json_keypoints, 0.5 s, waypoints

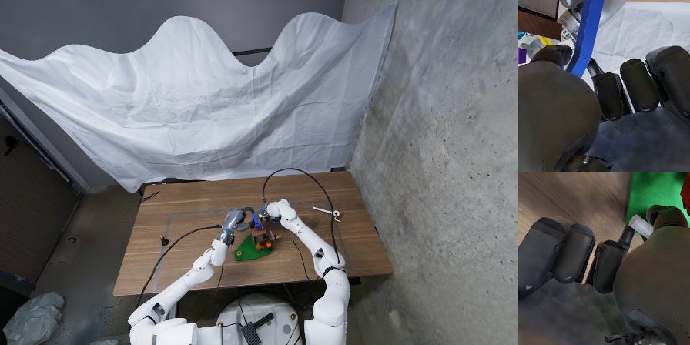R 574 -50 65, -42 -13 -90, -88 -18 44, 21, tips -68 -150 218, -66 -178 219, -31 -144 124, -10 -148 121, 4 -149 111. L 564 -19 244, 34 -80 -49, 94 24 26, 22, tips -50 145 224, -47 175 224, -23 143 133, -4 147 129, 11 154 118. Camera -90 -40 1311, 67 -1 -75, -6 -100 -3
{"right": {"points": [624.5, -34.6, 173.2, 592.2, -46.0, 56.4, 556.1, -53.4, 74.3], "thumb": [-67.6, -149.9, 218.4], "index": [-66.3, -178.2, 218.8], "middle": [-31.4, -143.9, 124.3], "ring": [-10.0, -148.2, 121.3], "little": [4.3, -149.5, 110.8]}, "left": {"points": [523.2, 77.5, 303.6, 583.2, -13.9, 249.8, 544.3, -23.7, 239.1], "thumb": [-49.5, 144.7, 224.3], "index": [-47.2, 175.1, 224.5], "middle": [-22.8, 143.2, 133.2], "ring": [-3.5, 147.1, 129.3], "little": [10.6, 154.3, 117.6]}}

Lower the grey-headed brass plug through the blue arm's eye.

{"right": {"points": [625.5, -36.3, 173.7, 594.6, -47.9, 56.4, 556.4, -55.4, 75.2], "thumb": [-67.1, -150.6, 218.1], "index": [-66.1, -177.7, 218.7], "middle": [-31.4, -144.0, 124.1], "ring": [-9.9, -148.0, 121.6], "little": [4.2, -149.7, 110.6]}, "left": {"points": [522.0, 77.2, 307.8, 583.2, -14.4, 255.6, 542.7, -24.6, 244.0], "thumb": [-49.0, 145.6, 224.0], "middle": [-22.8, 143.3, 133.0], "little": [10.5, 154.5, 117.4]}}
